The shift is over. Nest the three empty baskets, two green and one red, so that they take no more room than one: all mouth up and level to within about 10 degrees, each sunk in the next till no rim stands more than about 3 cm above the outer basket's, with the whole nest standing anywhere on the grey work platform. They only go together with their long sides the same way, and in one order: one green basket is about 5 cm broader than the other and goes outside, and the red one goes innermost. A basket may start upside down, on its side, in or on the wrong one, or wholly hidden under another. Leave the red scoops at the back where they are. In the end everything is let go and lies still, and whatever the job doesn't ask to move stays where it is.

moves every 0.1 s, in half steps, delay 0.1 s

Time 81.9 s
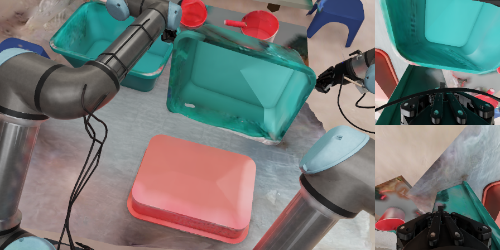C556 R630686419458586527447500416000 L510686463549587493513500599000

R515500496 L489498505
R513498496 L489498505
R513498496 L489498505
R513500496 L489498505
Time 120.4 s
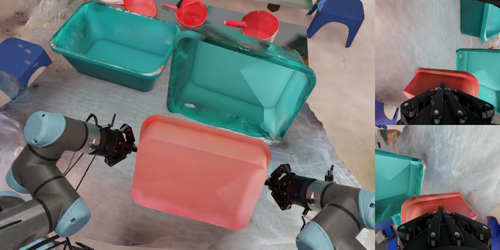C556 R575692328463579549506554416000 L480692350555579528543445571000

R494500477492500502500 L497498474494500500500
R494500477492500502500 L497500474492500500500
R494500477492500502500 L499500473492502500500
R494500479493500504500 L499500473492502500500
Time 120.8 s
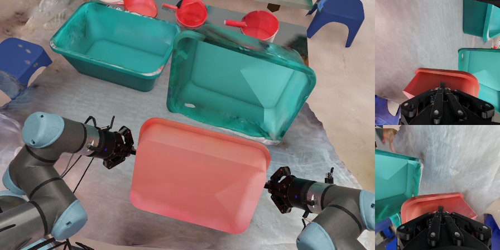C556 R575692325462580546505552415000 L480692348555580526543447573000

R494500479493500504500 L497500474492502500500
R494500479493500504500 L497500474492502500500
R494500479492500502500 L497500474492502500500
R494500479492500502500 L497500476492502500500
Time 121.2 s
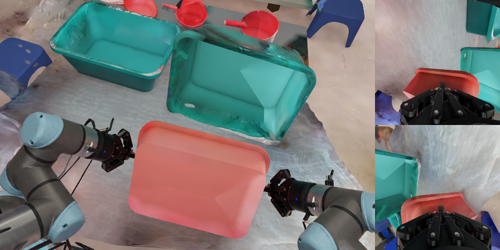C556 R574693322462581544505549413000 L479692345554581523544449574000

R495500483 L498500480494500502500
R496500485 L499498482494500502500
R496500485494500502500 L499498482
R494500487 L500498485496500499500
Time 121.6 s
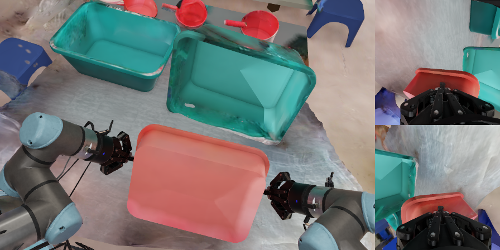C556 R574693320461582542505547412000 L478692343553582521544452576000

R494500487 L500498485496502499500
R494500487495500504500 L500500485
R496500487 L500500484494502500500
R495500489 L500500485
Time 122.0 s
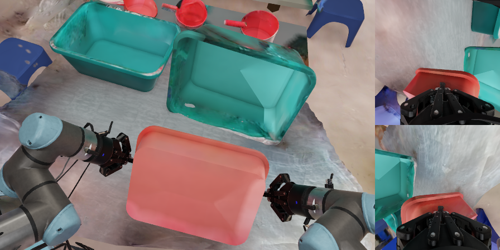C556 R573693319461583540504545411000 L478693341553582520544453576000

R495500491 L500500485
R495500491496500501500 L501498487
R497500490 L501498487496500499500
R497500490 L501498487
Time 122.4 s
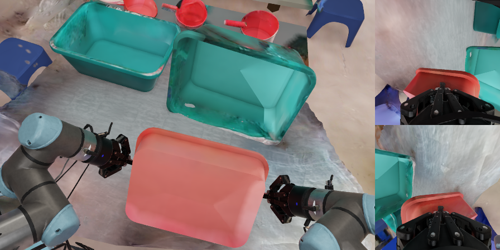C556 R573693317461583539504544410000 L478693340553583518545455577000

R495500491496500501500 L501498487
R496500495 L501498489
R496500495 L501498489498502501500
R496500495497500503500 L501500489
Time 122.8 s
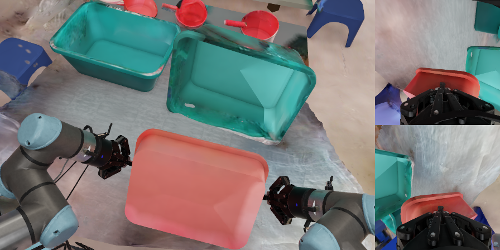C556 R573693316461584538504543410000 L478693339553583517544456578000

R496500493 L501500489496502501500
R495500491 L501500489
R496502493497500503500 L502498491
R498500492 L502498491
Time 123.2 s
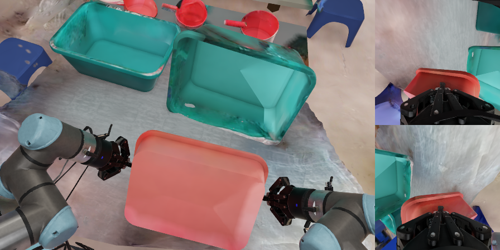C556 R572693316460584537504542409000 L477693338552584516545457578000

R498500492 L502496491496502499500
R496500495 L502496491
R497500497 L502496493
L503496495
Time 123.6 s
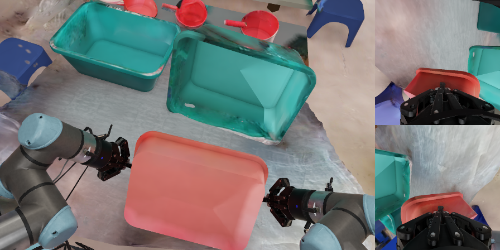C556 R572693315460584537504541409000 L477693337552584515545458579000

L503498497
L503498497
L503498497
L503498497
L503496497
L503496497
L503496497
L503496497
L503496497
L503496497
R498498501 L504496499
R499496502 L504494499501500498500
R499496504 L505492503
R500494508502500501500 L506490507503500497500
R499492513 L505490511505500496500
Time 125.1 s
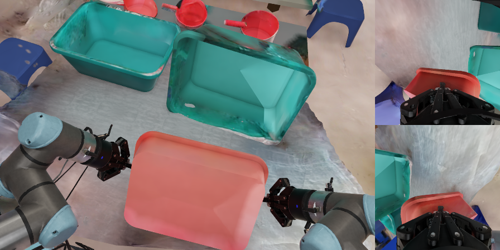C556 R572693315460584537504541409000 L477693337552584515545458579000

R501492518506500500500 L506490515507502496500
R502492522508500500500 L507490519509502495500
R503494524508500500500 L508492521510502497500
R503494524510498499500 L508492523510502497500
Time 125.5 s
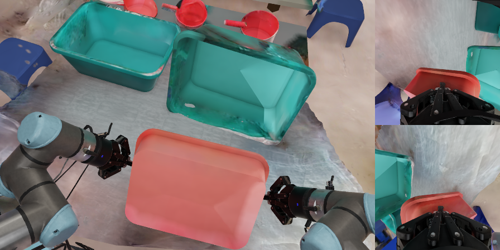C556 R573692317461583538504543410000 L478692339553583517545456578000

R503496524510498499500 L508494523510500497500
R503496524510498499500 L508494523510500497500
R503498524510500499500 L508494523510500497500
R501498525510500499500 L508496523510500497500
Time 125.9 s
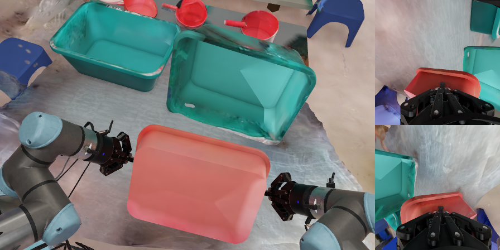C556 R574692320461582542505547412000 L479691342553582521544452576000

R501498525508500500500 L506496523510502497500
R501498525508500500500 L506498523510502497500
R501498525508500500500 L506498523509502495500
R501498527510500499500 L508498523509502495500
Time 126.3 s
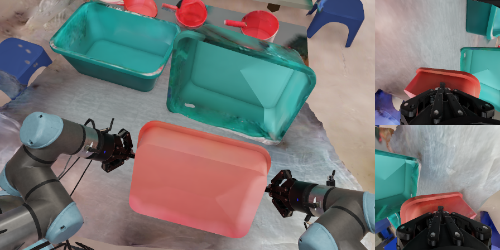C556 R575691323462581545505551414000 L479691346554580524544448573000

R503498526510500499500 L508498521509500495500
R503498526510500499500 L508496521510500497500
R503498526510500499500 L508496521510500497500
R501498525510500499500 L506498523510500497500
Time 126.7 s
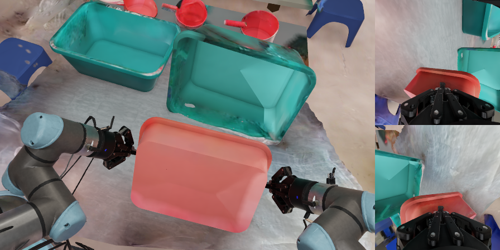C556 R575691325463580548506554416000 L480691348555579527543445572000

R503500524508500500500 L508498523510502497500
R501500525508498500500 L508498523510502497500
R501500525508498500500 L506498523510502497500
R501500525510498499500 L506498521510502497500
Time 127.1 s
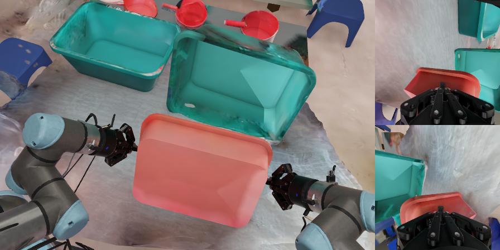C556 R576691329464578551506557418000 L481690351556577531543442569000

R501500527510500499500 L506498521510502497500
R501500527510500499500 L508500521510500497500
R503500526510500499500 L508500523510500497500
R503500524510500499500 L508500523510500497500
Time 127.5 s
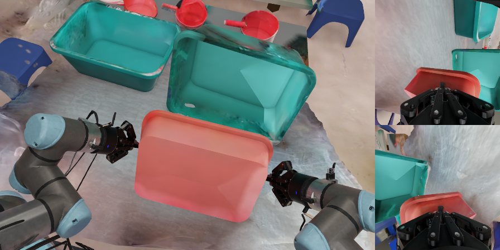C556 R577691332465576555507560421000 L482690354557575534542438567000

R503500524510500499500 L508500523510502497500
R501500525510500499500 L508500523510502497500
R501500525508498500500 L506500521510502497500
R501500527508498500500 L506500521510502497500
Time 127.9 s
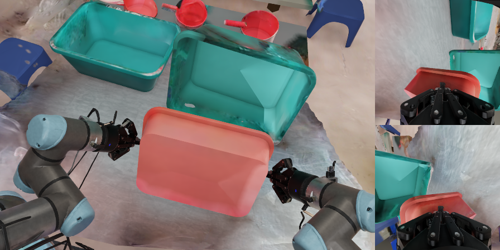C556 R577691334466574557507563423000 L482690357557573536541436564000

R501500527508498500500 L506500521510500497500
R501502527510500499500 L508500523510500497500
R501502525510500499500 L508500523510500497500
R503502524510500499500 L508500523510502497500
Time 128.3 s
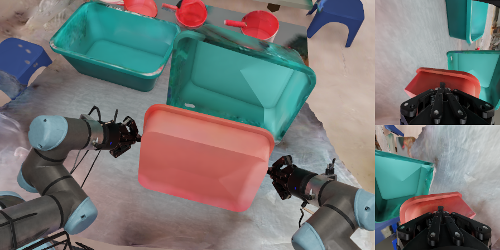C556 R578691337466573560508566425000 L483690360558571540541433562000

R501502525510500499500 L508500523509502495500
R501502525510498499500 L508500521509502495500
R501502525510498499500 L508502521509502495500
R503502526510498499500 L508502521510502497500
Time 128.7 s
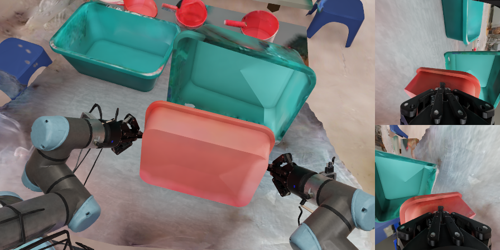C556 R579691340467570563509569428000 L484690363559569542540430559000

R503502526510500499500 L508502521508502498500
R501502527510500499500 L508502521508502498500
R501502525508500500500 L508502521510500497500
R499502519506500500500 L507500517508500498500
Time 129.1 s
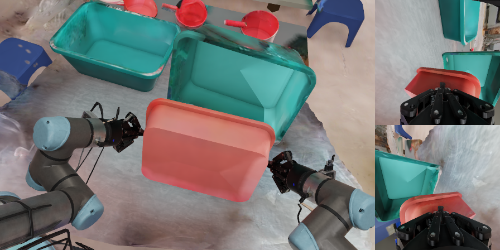C556 R580691343468568566510572431000 L484691366559567545540427556000

R501502518506498500500 L507498517508500498500
R499502517506498500500 L506500515506502498500
R500502516506498500500 L506502513506502498500
R499502517506500500500 L506502513506502498500
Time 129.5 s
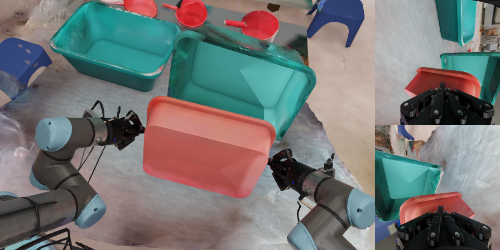C556 R580691345468566568510573433000 L485691368560565547539425554000

R500502515506500500500 L506500513506502498500
R500502515506500500500 L505500511506502498500
R499502513 L505498511
R499502513 L505498509505500496500
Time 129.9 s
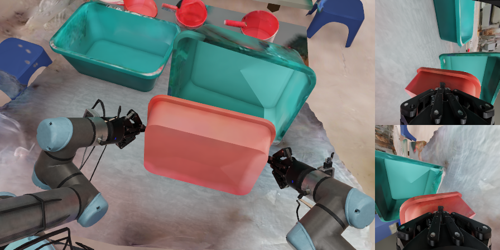C556 R580691347469565569511575435000 L485691370560564548539424552000

R499502511504498501500 L505498509
R499502511 L505498509
R498502509 L504500507504502499500
R498502509504500501500 L504502507
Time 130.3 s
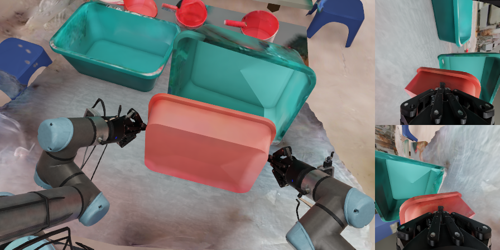C556 R581691349469564570511576436000 L486691371561562550538423551000

R498502509 L504500505
R498502509 L504500505504502499500
R498502509 L504500505
R498502509504498501500 L504500505
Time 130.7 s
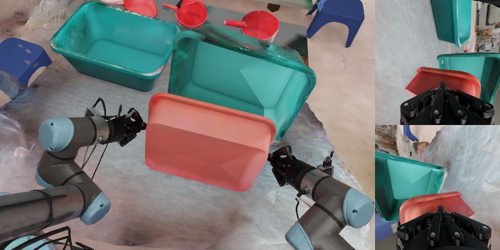C556 R581692350469563571511577437000 L486691372561562550538422550000

R498502509 L504500505
R498502509 L504500505504500499500
R498502507 L505498505
R498502507502500499500 L505498505
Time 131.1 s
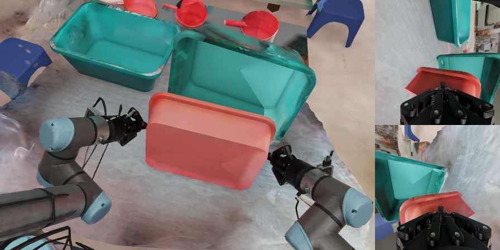C556 R581692350469562572511578438000 L486692373561561551538421549000

R498502507 L505500505
R497502505 L505500503
R497502503 L504500501
L504498501
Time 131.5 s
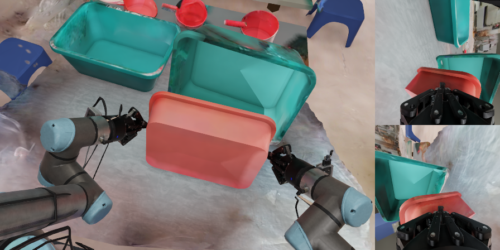C556 R581692351469562573511578438000 L486692374561560552537421548000

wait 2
L503498497
L503498497
L503498497
L503498497
L503498497
L503498497
L503498497
L503498497
L503498497
R496502499 L503500495
R498504499 L503500495
R496506495 L502502491
R495506491 L501504487
R494506487497498503500 L500504484496502499500
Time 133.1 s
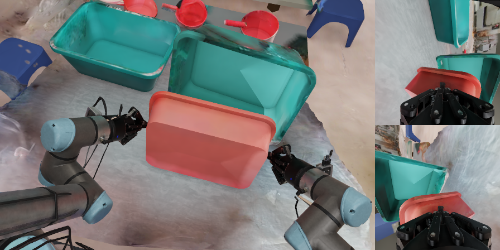C556 R581692351469562572512578438000 L486692374561560552537421548000

R493504483 L498504480494502500500
R493504481493498504500 L498502478492502500500
R492504479491500505500 L497504474490502501500
R492504477488500503500 L496504472488502503500
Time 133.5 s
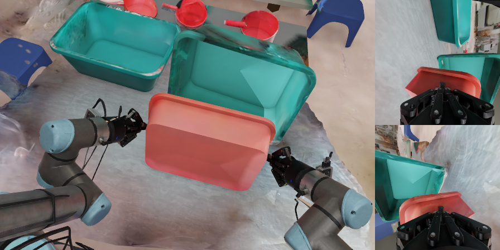C556 R581693349469563571511577437000 L486692372561561551538422550000

R492504477488500503500 L498502471488502503500
R493502475487500504500 L498502471487502504500
R493502475487500504500 L498500469486502502500
R493500475487500504500 L498500469486502502500
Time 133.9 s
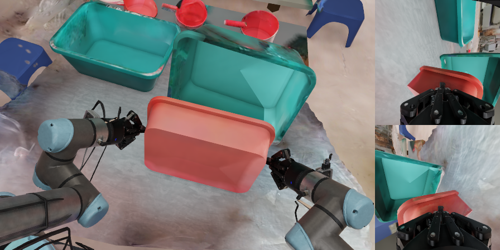C556 R580693347468566568510574434000 L485693369560565548539425553000

R493500475487500504500 L498498471488502501500
R494500477488500503500 L498498471488502501500
R494500477488500503500 L498498471488502501500
R494500477488500503500 L498498471488502501500
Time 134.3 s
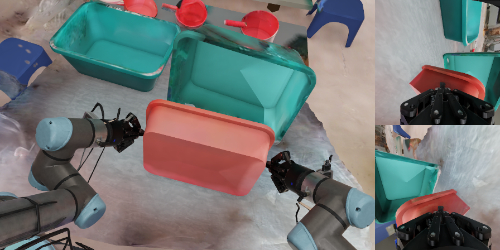C556 R579693344467569565509570430000 L484693366559568544540428557000

R494500477488500503500 L498498471488502501500
R493502475487500504500 L498498471486502502500
R493502475487498506500 L499498473486502502500
R493502475489498505500 L499498473488502501500
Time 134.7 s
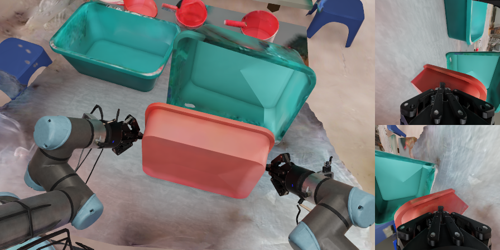C556 R579694341467572561508567426000 L483693363558571540540432561000

R493500475489498505500 L499498473488502501500
R491500476490500503500 L498498471490502501500
R494500477490500503500 L498498471490502501500
R494500477490500503500 L498498471490502501500
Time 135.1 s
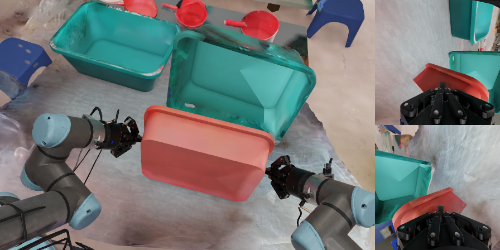C556 R578694338465574558508564423000 L483694361557573537541435564000

R494500477490500503500 L498498471490502501500
R494500477490500503500 L498498471490502501500
R494500477490500503500 L499498473492502502500
R493500475490500503500 L499498473492502502500
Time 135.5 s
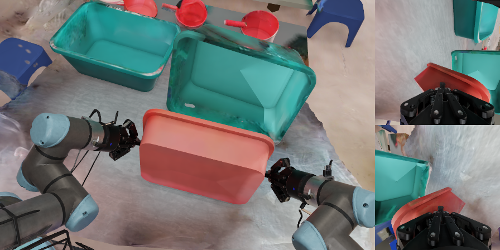C556 R577694335465576555507561421000 L482694358557575534542438567000

R493500475490500503500 L497498474492500502500
R491502476491500505500 L497498474492500500500
R491502476491500505500 L496498472490500501500
R492502477491500505500 L496498472490502501500
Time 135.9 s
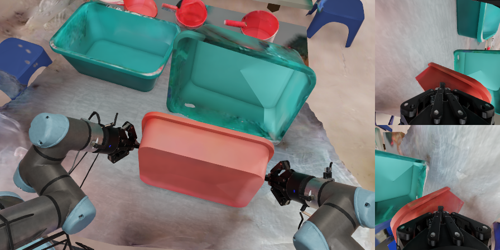C556 R577694332464578552506558418000 L481694355556577532542441569000

R494500477490500503500 L498498471490502501500
R494500477490500503500 L498498471490502501500
R494500477490500503500 L499498473490502501500
R493500475490500503500 L498498471490502501500
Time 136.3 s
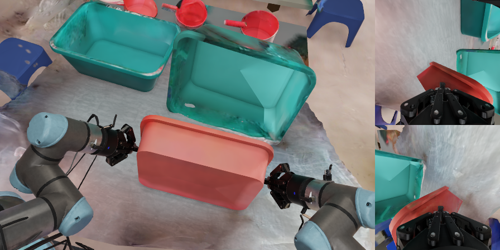C556 R576694329463579549506554416000 L481694352555578528543444571000

R493500475490500503500 L498498471490502501500
R493500475490500503500 L498498471492502500500
R493500475491498505500 L498498471492502500500
R494500477491498505500 L499496473492500500500
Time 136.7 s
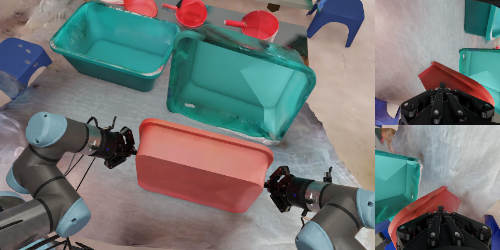C556 R575694326463581546505551414000 L480694349555580525544447573000

R492500477491500505500 L496498472490500501500
R491500476490500503500 L496498472490500501500
R491500476490500503500 L496498472490502501500
R493500475490500503500 L497498474490502501500
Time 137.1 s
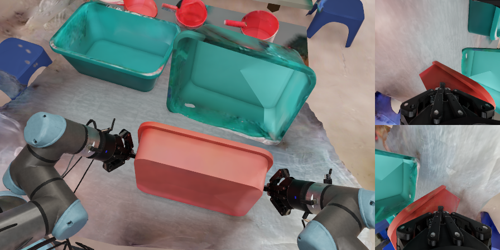C556 R574694323462582543505548412000 L479694346554581522544450575000

R493500475490500503500 L499498473490502501500
R493502475491500505500 L499498473490502501500
R494502477491500505500 L499498473492502500500
R494502477491500505500 L498498471492502500500
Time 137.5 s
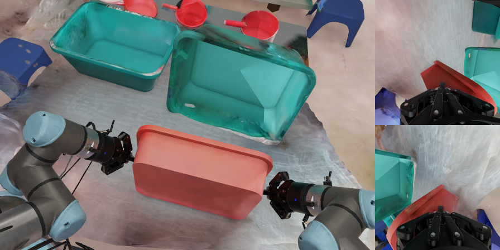C556 R574695320461583539504545411000 L478695343553583519544454577000

R494500477492500502500 L496498472492502500500
R493500481494500502500 L498498478494500500500
R493500481494500502500 L498498480492500500500
R493500483494500502500 L498498480494500502500
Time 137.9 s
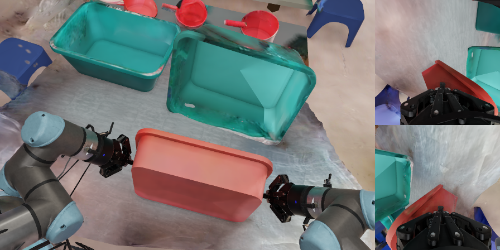C556 R573695318460584537504542409000 L478695341553583516545457578000

R494500485495500504500 L499498482494502502500
R496500485495500504500 L499496482494502500500
R494500485495500504500 L500496484494502500500
R496500487494500502500 L500496484494502500500
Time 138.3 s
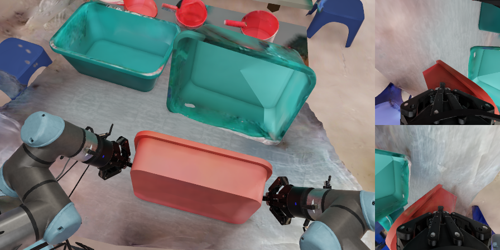C556 R572695316460585535504540408000 L477695338552584514545459579000

R495500489 L500496485
R495500489494500502500 L500498485
R495500489 L501498487496500499500
R495500489 L501498487
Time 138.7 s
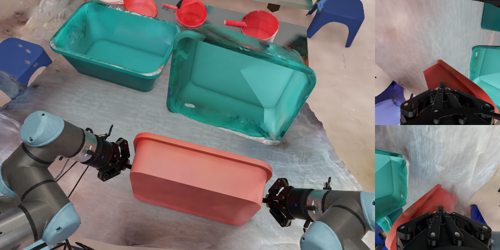C556 R572695315460585533504538408000 L477695337551585512545461580000

R495500491497500503500 L501498487
R495500491 L501498487496500499500
R496500493497500503500 L501498489
R496500493 L501500489
